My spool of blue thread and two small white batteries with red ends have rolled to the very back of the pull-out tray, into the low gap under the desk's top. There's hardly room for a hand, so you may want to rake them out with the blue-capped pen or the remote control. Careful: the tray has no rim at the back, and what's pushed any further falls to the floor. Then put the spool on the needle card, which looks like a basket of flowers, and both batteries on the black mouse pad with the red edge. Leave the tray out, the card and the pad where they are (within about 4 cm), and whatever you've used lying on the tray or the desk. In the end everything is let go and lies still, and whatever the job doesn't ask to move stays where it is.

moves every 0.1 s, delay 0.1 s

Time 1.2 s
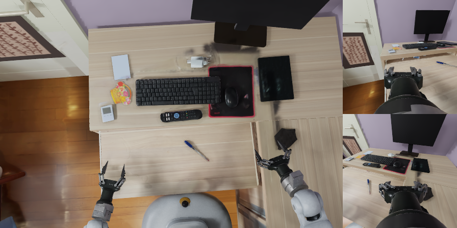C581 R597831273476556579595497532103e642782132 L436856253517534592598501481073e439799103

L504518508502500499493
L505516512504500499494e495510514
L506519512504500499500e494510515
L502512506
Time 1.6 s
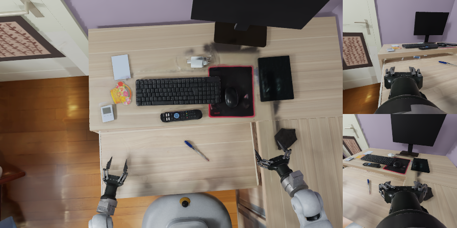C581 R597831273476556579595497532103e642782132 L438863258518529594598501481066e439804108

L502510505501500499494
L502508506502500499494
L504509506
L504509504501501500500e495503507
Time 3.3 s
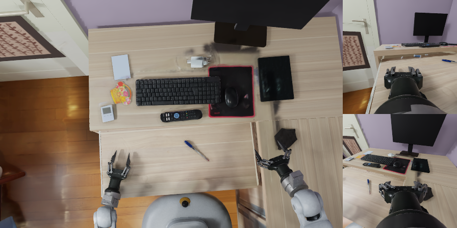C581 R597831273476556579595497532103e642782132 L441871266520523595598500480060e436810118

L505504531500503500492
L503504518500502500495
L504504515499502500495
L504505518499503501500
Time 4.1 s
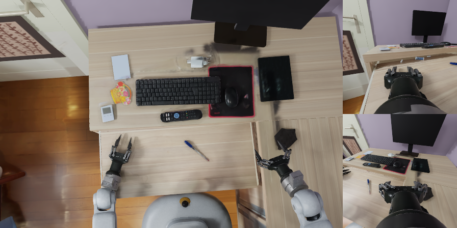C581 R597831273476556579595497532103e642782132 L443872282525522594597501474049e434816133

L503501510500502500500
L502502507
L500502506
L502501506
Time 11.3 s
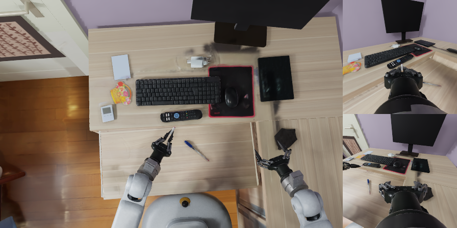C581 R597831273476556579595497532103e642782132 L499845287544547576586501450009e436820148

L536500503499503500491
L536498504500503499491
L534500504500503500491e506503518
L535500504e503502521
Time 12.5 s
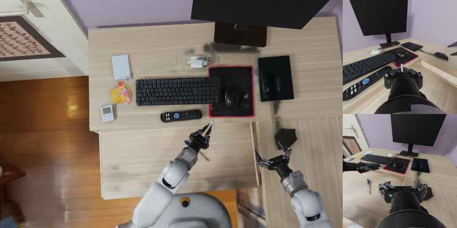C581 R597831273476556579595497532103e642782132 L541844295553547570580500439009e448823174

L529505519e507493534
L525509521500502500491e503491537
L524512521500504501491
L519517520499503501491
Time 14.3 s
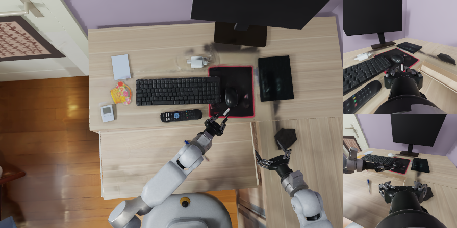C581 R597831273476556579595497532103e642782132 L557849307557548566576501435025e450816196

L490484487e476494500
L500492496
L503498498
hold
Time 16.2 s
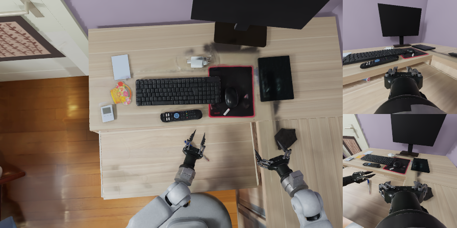C581 R597831273476556579595497532103e642782132 L528856286532531589594501465043e434820165

L478514498502494500505e503501484
L482513499502495499506
L481511501503494498506
L478517499501494500500
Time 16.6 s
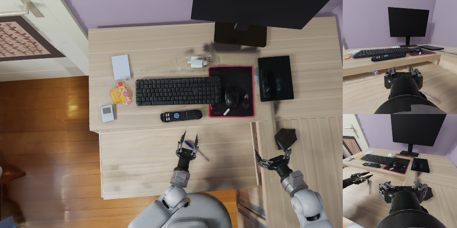C581 R597831273476556579595497532103e642782132 L519861286524527593597501474052e434820160

L488510499501496500500
L490508501501497500500
L491509501501497500500
L489510501501496500500
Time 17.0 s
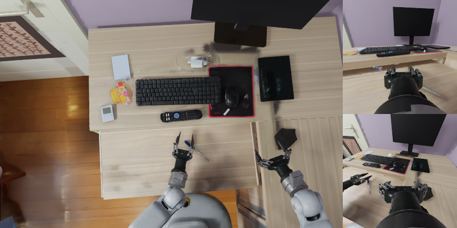C581 R597831273476556579595497532103e642782132 L514865286520525595598501480055e435821158

L492509500501497500500
L493507500500498500500
L492506501500498500500
L493505501501497500500
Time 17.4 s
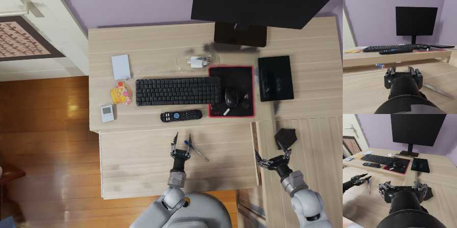C581 R597831273476556579595497532103e642782132 L512868286516524596599501483055e436821157

L493507500
L495507500500498500500
L496504500
L498502500
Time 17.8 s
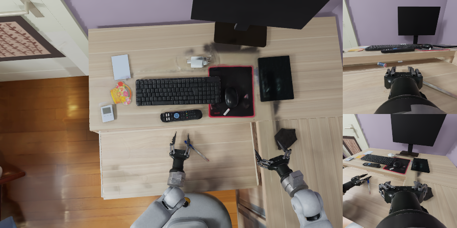C581 R597831273476556579595497532103e642782132 L510870287514523596599501486055e437821157

L498501500
L498501500
L498501500
L498501500
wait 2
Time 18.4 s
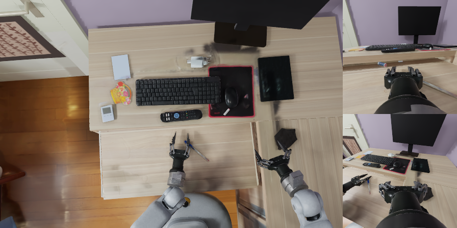C581 R597831273476556579595497532103e642782132 L510870287513523596599501486055e438822158

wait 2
L500500513
L501500527
L500500536
L500504535
L501510533
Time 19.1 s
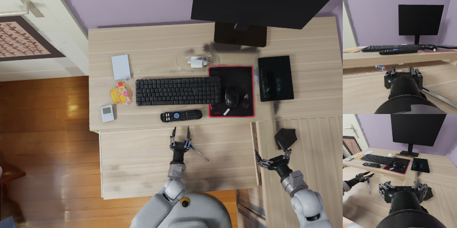C581 R597831273476556579595497532103e642782132 L510870295513523596599500486055e440822163

L503512534
L502510528
L500508522
L500505515e500497518
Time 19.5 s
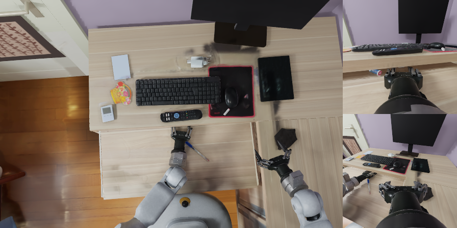C581 R597831273476556579595497532103e642782132 L512874309513523596599501486055e447823174

L501502511e497496516
L501500506501501500464
L499501502500501500464
L500501500500501500475
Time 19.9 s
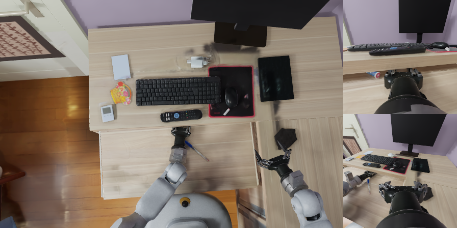C581 R597831273476556579595497532103e642782132 L512874313513523596599500486039e447822178

L500500500500500500486
L500501500500500500486
L501501500500500501486
L499498487
L497495474
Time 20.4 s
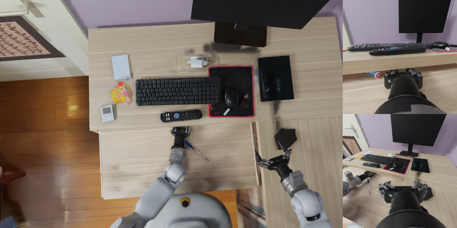C581 R597831273476556579595497532103e642782132 L512874312513523597599500486034e446822178

L497492466
L498487467
L499485467
L498485467
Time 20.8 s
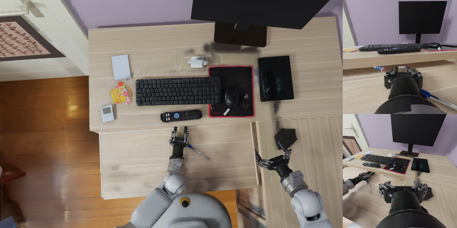C581 R597831273476556579595497532103e642782132 L510872301513523596599501487034e441822170

L506481471499503499490
L512476476498505500490
L525466486497509500490
L535462493495512500490
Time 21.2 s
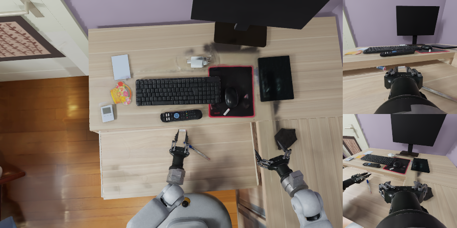C581 R597831273476556579595497532103e642782132 L512865288518527595598501481034e433820162

L523470500498508499490
L507484501
hold
hold
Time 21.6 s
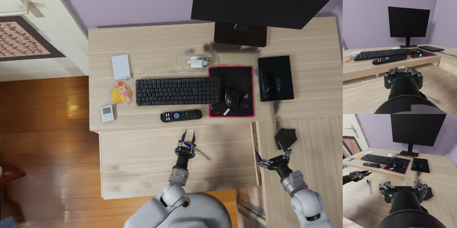C581 R597831273476556579595497532103e642782132 L519856287526529592596500472034e430819164

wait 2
L511492500497503501490
L522484501495506503490
L528473505496508502490
L530474505496508501490
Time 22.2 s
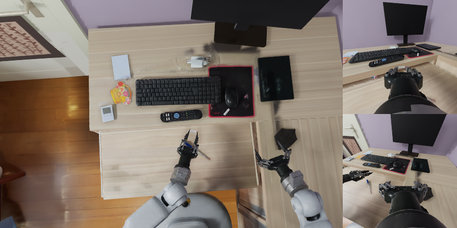C581 R597831273476556579595497532103e642782132 L524854287530536588594502467034e430818167

L528479510496508502490
L528483515495509502490
L522489522495508502490
L517495527496507503490
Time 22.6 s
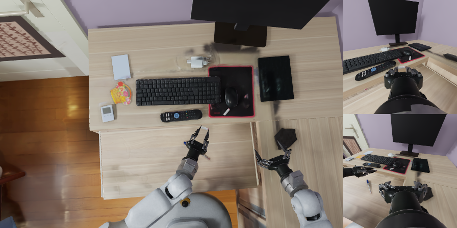C581 R597831273476556579595497532103e642782132 L534847290539543581590501456034e433818176

L514500529496507503490
L514502529495507503490
L514506529495506503490e504482546
L515508528495506503490e503478547
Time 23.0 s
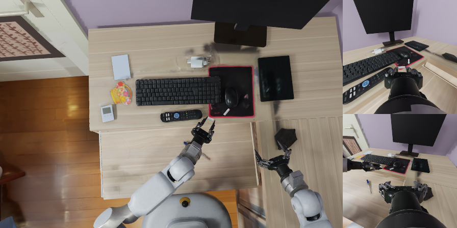C581 R597831273476556579595497532103e642782132 L542846302547551572583500445034e437815192

L512512524496507504490
L511514521496506503490
L507512513497503502490
L502509507e497487517
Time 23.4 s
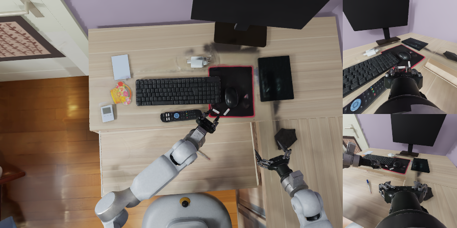C581 R597831273476556579595497532103e642782132 L547850310551557564578500438034e439808207

L501506501500500500515e494489512
L497501503501500501515
L498500502500499501512
L499499502
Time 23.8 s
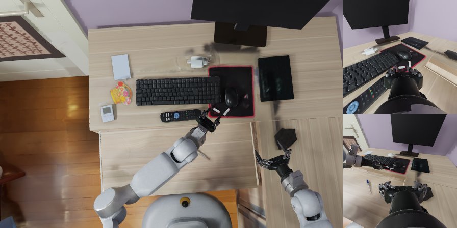C581 R597831273476556579595497532103e642782132 L547852311551558563578500437046e439805210

L501498502
L502498501
L501499501
L497492497
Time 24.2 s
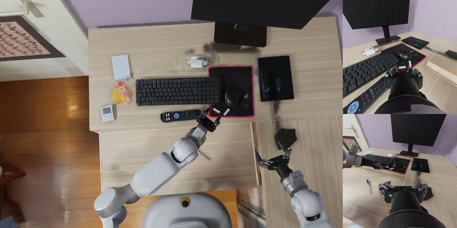C581 R597831273476556579595497532103e642782132 L548852311551558564578500438048e438805210

L493485493
L487478485e475490498
L484477478e469487497
L491484486
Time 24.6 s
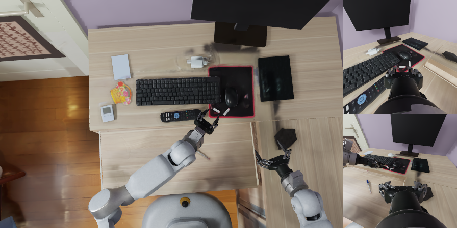C581 R597831273476556579595497532103e642782132 L543846307550558564579500439048e434803210

L501493493
L501500498
hold
hold
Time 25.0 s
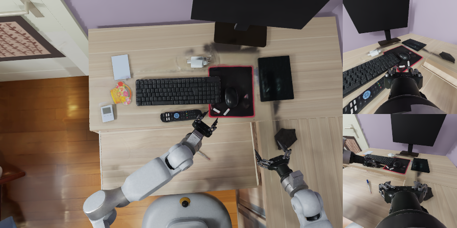C581 R597831273476556579595497532103e642782132 L542843305551558564578500438048e429801208

L491503490502499499500
L483505481503498498500
L479509473503498498500e472497479
L482504473504498498500e473494481
L481505472503498498500
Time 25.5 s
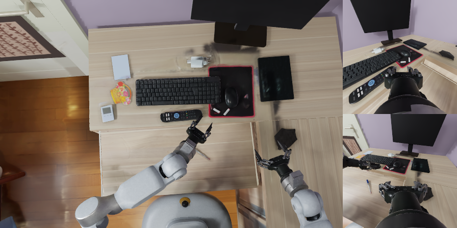C581 R597831273476556579595497532103e642782132 L535845298550553568580501441048e421801202

L482505472503498498500
L478507476504497498500
L477508478504497497500
L474513483503497498505
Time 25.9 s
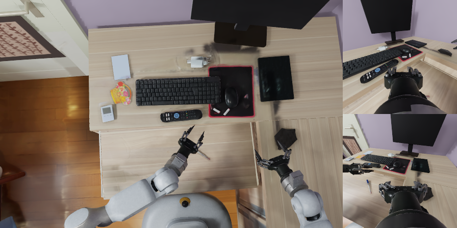C581 R597831273476556579595497532103e642782132 L526847288548548573583502444048e412800192

L473513488503497498505
L472514493503497498508
L471517495503498498506
L469519498504497498508
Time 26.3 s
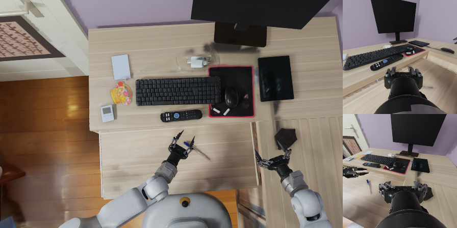C581 R597831273476556579595497532103e642782132 L515852284547542578585501448055e405798183

L468520498503497499506e493499478
L470520497502497499508e494500479
L467516500504496498505
L467517499504497498508
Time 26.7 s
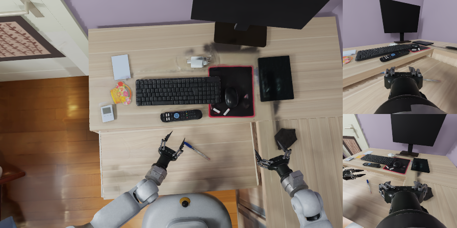C581 R597831273476556579595497532103e642782132 L503859283545536582588501452064e402797176

L467519498503497499505
L467518501503496499507
L468517502503497499505
L470516505503497499505
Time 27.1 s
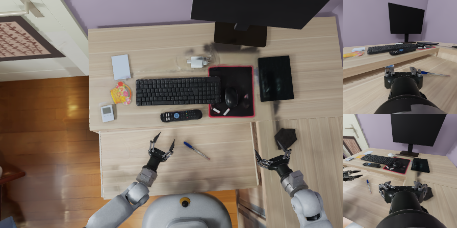C581 R597831273476556579595497532103e642782132 L491865283542530585590500456072e400796171

L473514507503497499500e504506490
L480511506502498499500e505507491
L489507502
L491504504501499500500
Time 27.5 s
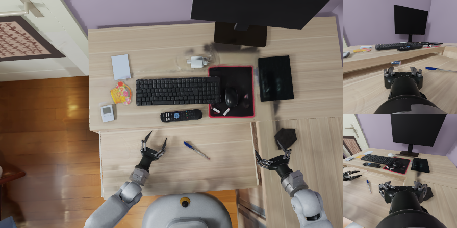C581 R597831273476556579595497532103e642782132 L482870285540527588591501458076e401797169

L492503505502499499500
L490505505
L492504504501499499500
L494503504
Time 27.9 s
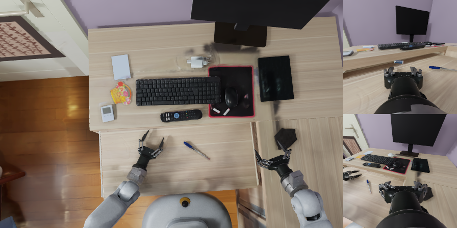C581 R597831273476556579595497532103e642782132 L479872287539525589591501459076e401798169

L495503503
L495502504501499500500
L494501505
L496500504
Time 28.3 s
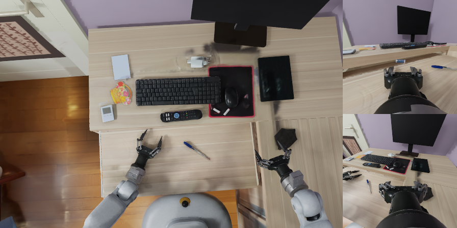C581 R597831273476556579595497532103e642782132 L477873288539524589592500460076e402798169

L497500502
hold
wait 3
L505500512
L509501523
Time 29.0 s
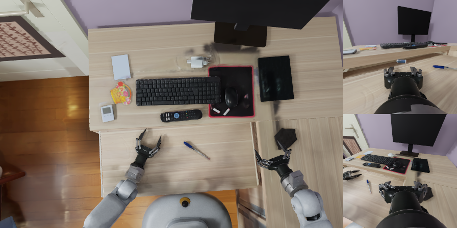C581 R597831273476556579595497532103e642782132 L476874289538524589592501460076e402799170

L511500529
L508502528
L507502523
L505501519e513509508
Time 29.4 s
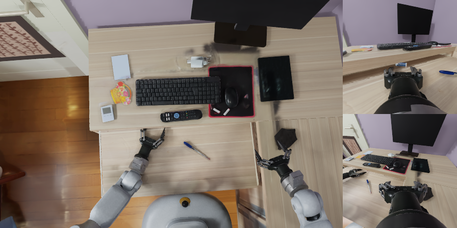C581 R597831273476556579595497532103e642782132 L481874300539523589592500460076e408803175

L504502513e510508504
L502501509
L501501504500500500468
L500500502500499500468
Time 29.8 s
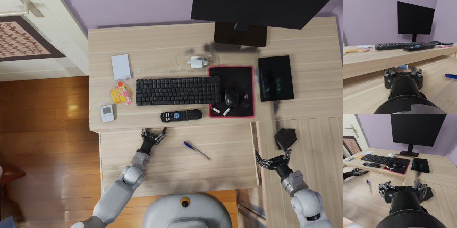C581 R597831273476556579595497532103e642782132 L483874304538523589592500460076e411805177

L500500500500500500478
L501500500500500500486
L500500500500500500486
L500500500500500500486
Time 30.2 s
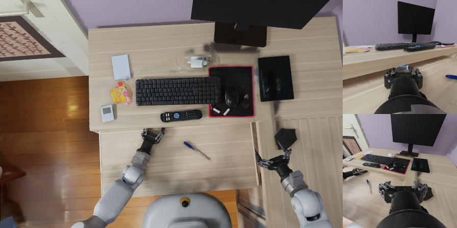C581 R597831273476556579595497532103e642782132 L483874305538523590592500461059e411805177

L496498489
L491496478
L488496472
L490493472
L491492472
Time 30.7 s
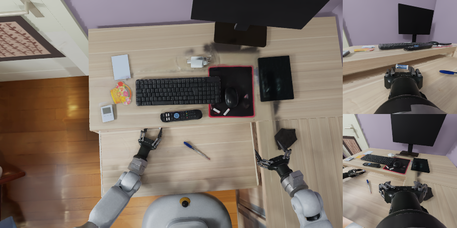C581 R597831273476556579595497532103e642782132 L478873296538524590592500461059e406802172

L491492471
L489489473500499500490
L487486476500498500490e486486478
L484477484498495500490e485484480
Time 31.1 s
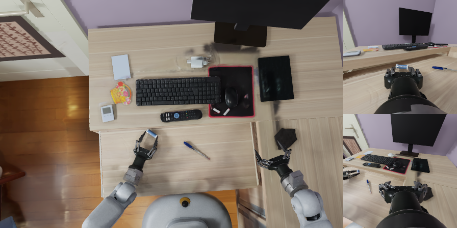C581 R597831273476556579595497532103e642782132 L474871286537524590592501462059e400797166

L480472491497492500490
L479462496497491500490
L478461495496490501490
L490473497499494500490
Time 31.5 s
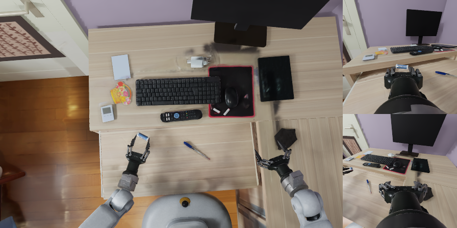C581 R597831273476556579595497532103e642782132 L463859282524529593597501475059e393788159

L503489498
L502501498
hold
hold
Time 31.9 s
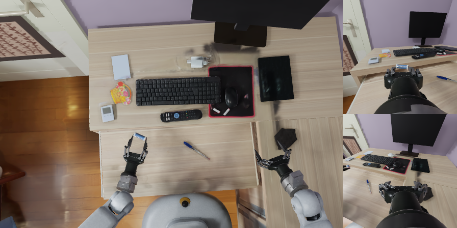C581 R597831273476556579595497532103e642782132 L462854281521529593598500478059e390784158

L489490501497499500490
L477481503495497501490
L473473510496497501490
L477476513496497500490
L480483522496496501490
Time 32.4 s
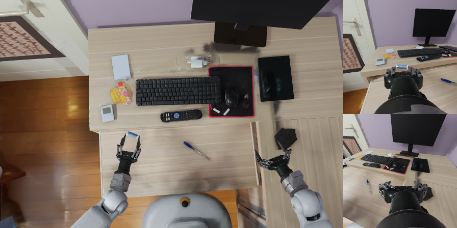C581 R597831273476556579595497532103e642782132 L453848283517536592598499482059e386777159

L484489529496496501490
L487494534496496501490
L487498536496496501490e511522512
L489499536496496500490e513524513
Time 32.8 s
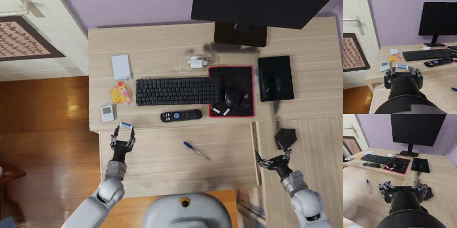C581 R597831273476556579595497532103e642782132 L447844295511543590599500487059e387778163

L487500535496496500490
L486499536497496501490
L486500536496496501490
L488502536495496500490
